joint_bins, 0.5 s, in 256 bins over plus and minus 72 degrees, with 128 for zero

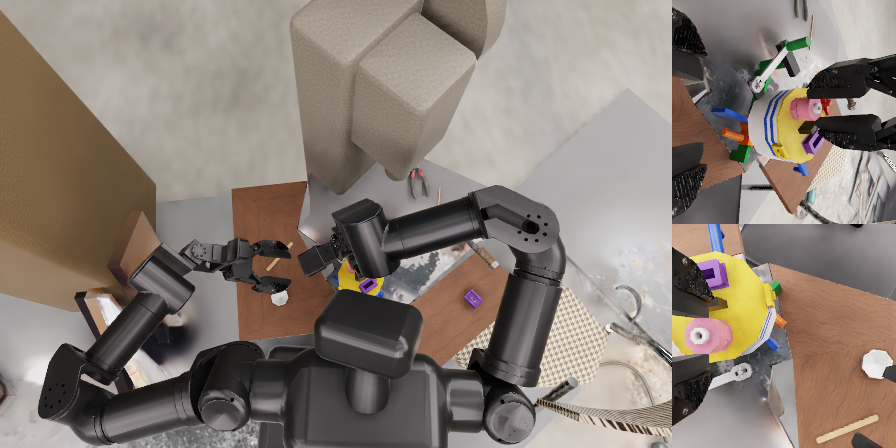R joints 62 -168 -79 -122 -66 69 39, 297 20 201, -1 -2 -100, 87 49 -2, 31. L joints 44 68 31 -135 36 17 -58, 278 182 182, 7 -82 -57, -100 -9 0, 54. Camera 20 58 1302, 32 1 -95, 6 -100 1

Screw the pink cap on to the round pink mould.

135 124 118 143 92 148 95 0 128 128 128 128 128 128 128 167
